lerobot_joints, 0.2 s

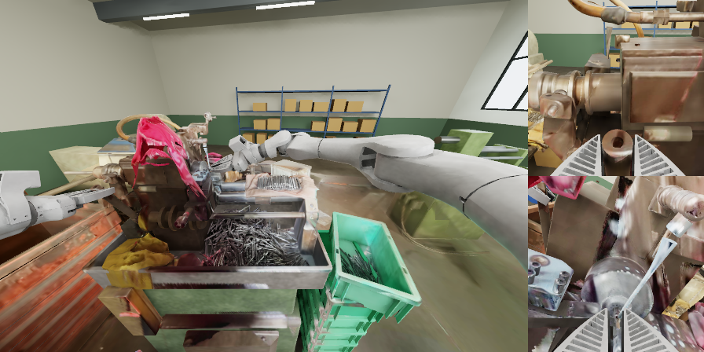R joints 43 -16 -100 -59 63 5 38, 671 255 92, 17 91 -38, 91 0 42, 12. L joints 104 43 -75 -123 -69 39 -16, 486 576 87, 96 0 -29, 0 -100 0, 30. Base. Camera 57 24 359, 89 1 -45, 1 -100 0
{"right_j1.pos": 43.1, "right_j2.pos": -15.9, "right_j3.pos": -100.3, "right_j4.pos": -59.1, "right_j5.pos": 62.8, "right_j6.pos": 5.2, "right_j7.pos": 38.3, "right_grip.pos": 10, "left_j1.pos": 103.7, "left_j2.pos": 43.3, "left_j3.pos": -75.1, "left_j4.pos": -123.3, "left_j5.pos": -68.7, "left_j6.pos": 39.2, "left_j7.pos": -15.9, "left_grip.pos": 25, "forward.pos": 0.0, "left.pos": 0.0, "turn_left.pos": 0.0}

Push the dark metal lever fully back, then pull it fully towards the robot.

{"right_j1.pos": 43.1, "right_j2.pos": -15.9, "right_j3.pos": -100.3, "right_j4.pos": -59.1, "right_j5.pos": 62.8, "right_j6.pos": 5.2, "right_j7.pos": 38.3, "right_grip.pos": 11, "left_j1.pos": 103.9, "left_j2.pos": 40.9, "left_j3.pos": -74.4, "left_j4.pos": -124.1, "left_j5.pos": -67.2, "left_j6.pos": 36.9, "left_j7.pos": -17.2, "left_grip.pos": 0, "forward.pos": 0.0, "left.pos": 0.0, "turn_left.pos": 0.0}
